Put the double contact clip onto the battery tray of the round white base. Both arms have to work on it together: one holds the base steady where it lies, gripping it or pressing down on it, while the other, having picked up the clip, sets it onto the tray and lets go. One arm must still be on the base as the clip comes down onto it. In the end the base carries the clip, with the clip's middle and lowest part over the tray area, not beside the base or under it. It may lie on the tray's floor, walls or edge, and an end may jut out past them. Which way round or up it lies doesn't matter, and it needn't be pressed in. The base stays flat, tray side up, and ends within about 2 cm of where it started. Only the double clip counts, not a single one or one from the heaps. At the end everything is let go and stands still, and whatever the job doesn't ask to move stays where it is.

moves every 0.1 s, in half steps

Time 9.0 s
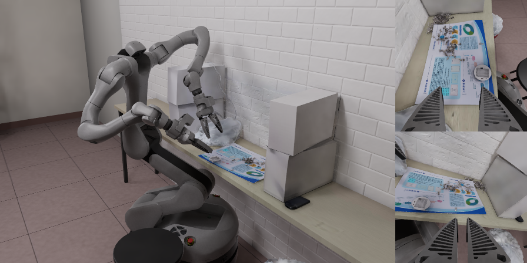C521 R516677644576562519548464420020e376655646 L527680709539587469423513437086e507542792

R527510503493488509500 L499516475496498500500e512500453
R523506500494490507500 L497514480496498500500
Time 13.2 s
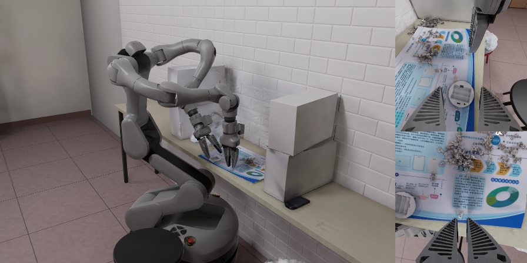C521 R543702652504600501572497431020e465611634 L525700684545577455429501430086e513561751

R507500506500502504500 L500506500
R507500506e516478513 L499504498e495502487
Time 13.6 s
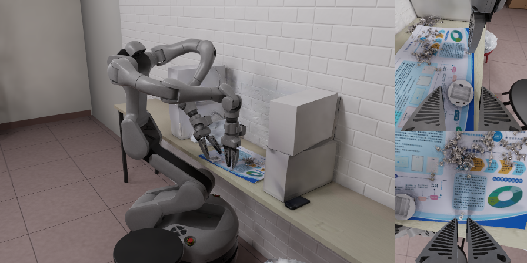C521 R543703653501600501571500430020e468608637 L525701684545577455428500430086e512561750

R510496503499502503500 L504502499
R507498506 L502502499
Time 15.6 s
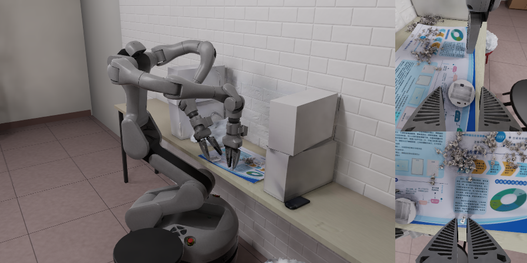C521 R544704655499600501571502429020e470605641 L525703684545577454429500430086e512563749

R511492500
R503498501 L499500498
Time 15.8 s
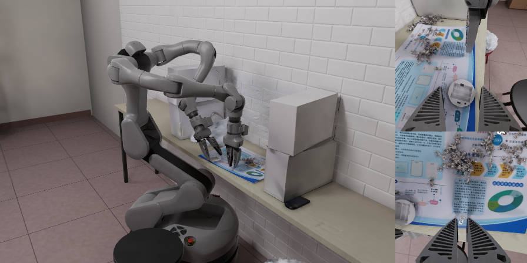C521 R545703655499600501571501429020e471604641 L525703684545577454429500430086e512563749

R500504500 L499502498
R498506501 Le496504489
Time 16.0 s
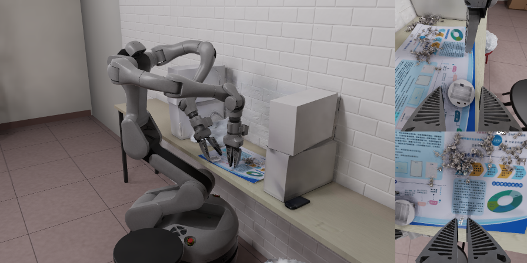C521 R545703655500600501571501429020e471604641 L525703684544577454429499430086e512563749

R499508503 L500504500e496504489
R497508503
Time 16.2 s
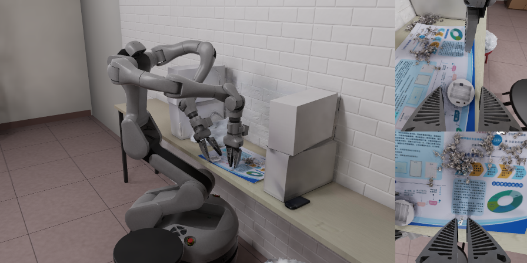C521 R545703655500600501571501429020e471604642 L525703684544577454428499430086e512564748

R497508503 L504502500
R498508501 L503504501499498498500
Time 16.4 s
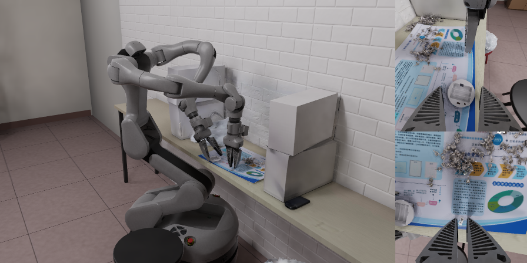C521 R545704655500600501571501429020e471604642 L526703684545577454429500430086e512564748

R498510501e504492505 L500504500
R497510503e504490505 L498504501
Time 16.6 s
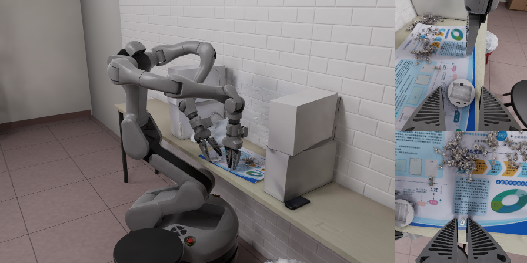C521 R544705655499600501571502429020e471604642 L525704684545576454429500430086e512565747

R506498500 L500504500
R504502499
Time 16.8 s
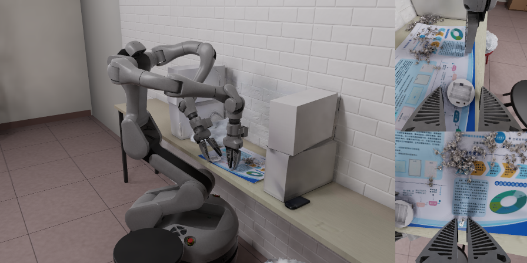C521 R545705655499600501571501429020e471603642 L525704684545576454429500430086e512565747

R502504499 L503502501
R499506503 L503502501
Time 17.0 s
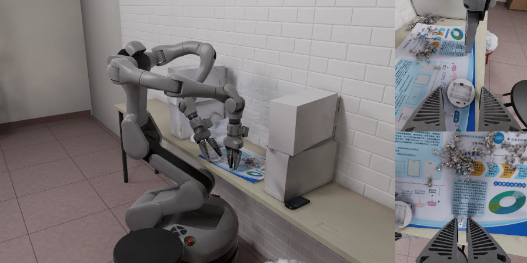C521 R546705655500600501571501429020e471603642 L525704684545576454429500430086e512565747

R496506501
R496508501 L500502500
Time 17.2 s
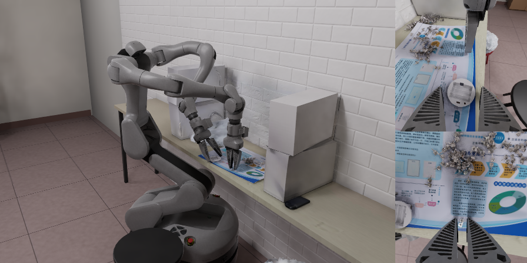C521 R545706655500600501571501429020e471603642 L525705684545576454429500430086e512566747

R498508501e505496507 L500504500
R498508501e505494507 L501504502
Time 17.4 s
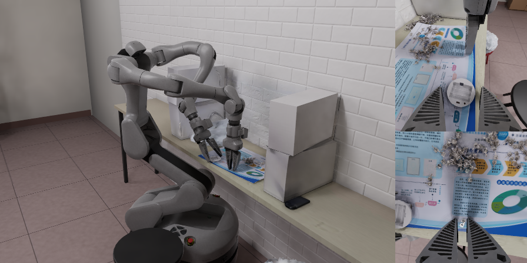C521 R545707655499600501571501429020e471603642 L525705684545576454429500430086e512566747

R504500500
R502502499
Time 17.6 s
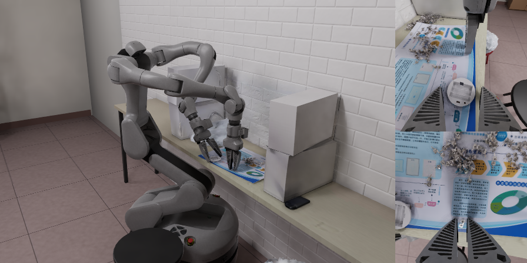C521 R545707655499600501571501429020e471603642 L525705684545576454429500430086e512566747

hold
hold
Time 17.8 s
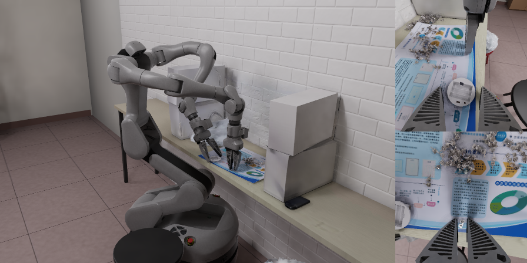C521 R545707655499600501571501429020e471603642 L525705684545576454429500430086e512566747

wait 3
R498502501501500502495 L500500500500500500495
R498502501501500502495 L500500500500500500495
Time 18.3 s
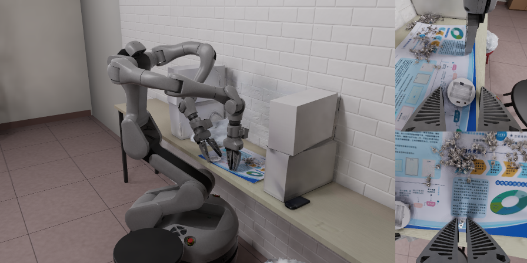C521 R545707655499600501571501429016e471603643 L525705684545576454429500430083e512566747

R501500502500500500492 L500500500500500500492
R500500500500500500493 L500500500500500500492
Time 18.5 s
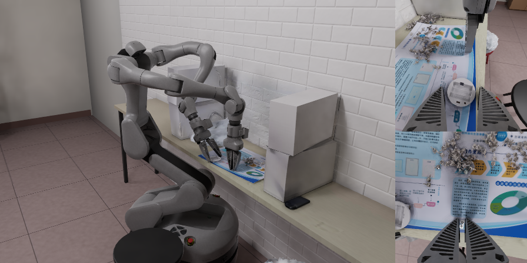C521 R545707655499600501571501429010e472603643 L525705684545576454429500430077e512566747

R498500501500500500495 L500500500500500500492
R498500501501500502495 L500500500500500500492
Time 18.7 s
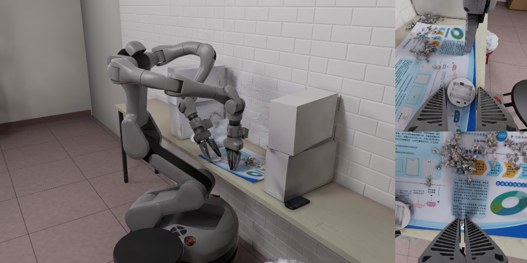C521 R545707655499600501571502429009e472603643 L525705684545576454429500430070e512566747

R499500498501502502495 L500500500500500500492
R502500499500500500495 L500500500500500500492
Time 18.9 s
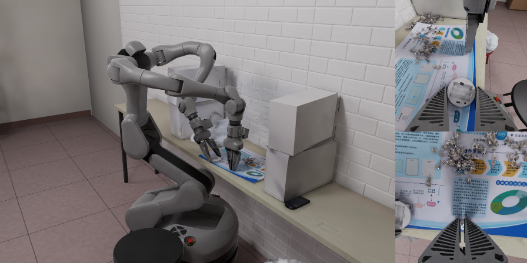C521 R545707655498600501570502429008e472603643 L525705684545576454429500430063e512566747

R500500500500500500506 L500500500500500500492
L500500500500500500492
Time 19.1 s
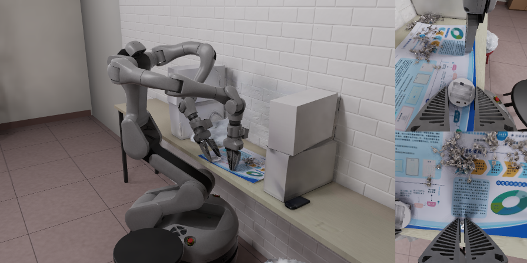C521 R545707655498600501571502429008e472603643 L525705684545576454429500430061e512566747

L500500500500500500492
L500500500500500500495
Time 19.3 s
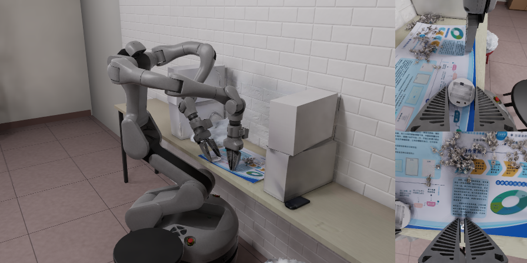C521 R545707655498600501570502429008e472603643 L525705684545576454429500430060e512566747

L500500500500500500495
L500500500500500500506
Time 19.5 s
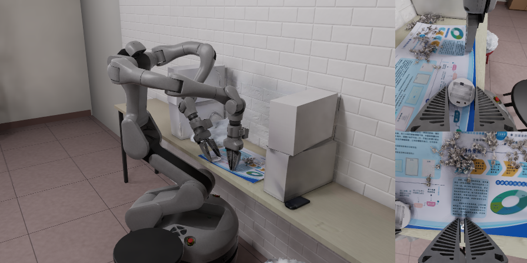C521 R545707655498600501570502429008e472603643 L525705684545576454429500430060e512566747

hold
hold
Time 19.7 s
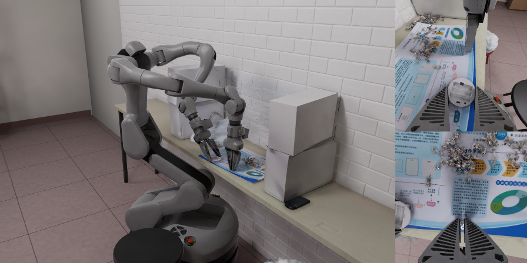C521 R545707655498600501570502429008e472603643 L525705684545576454429500430060e512566747

hold
R500488500
R500476500
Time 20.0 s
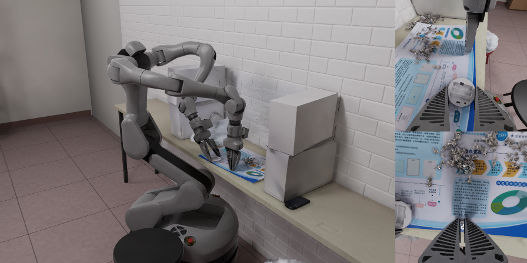C521 R545706656498600501571502429008e472602643 L525705684545576454429500430060e512566747

R495462508507504502500
R489456517517508505500
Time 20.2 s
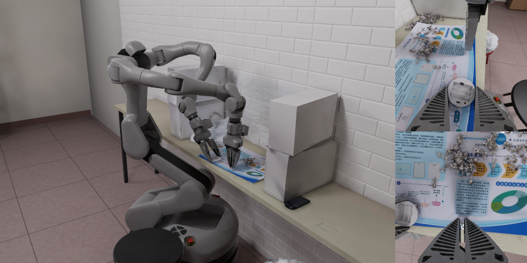C521 R544703657497600505569506428008e472601641 L525705684545576454429500430060e512566747

R476464532522514509500
R467472549525516510500
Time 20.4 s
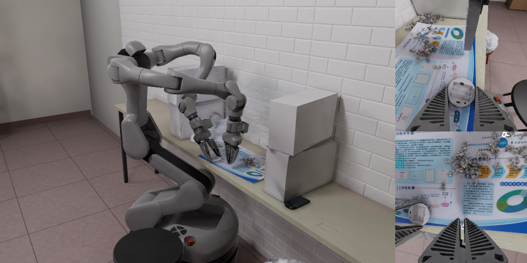C521 R541699662494599514565514426008e471599640 L525705684545576454429500430060e512566747

R476484532515510507500
R470496535516510509500
